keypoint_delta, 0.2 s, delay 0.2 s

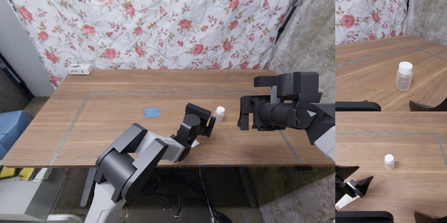R 283 409 329, -1 69 72, 100 -2 3, 74. L 168 557 467, 54 14 83, 84 -3 -54, 74. Camera 627, 1 73 69, 100 -1 0

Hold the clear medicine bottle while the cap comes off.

R500500500 L524530511509496486516491497
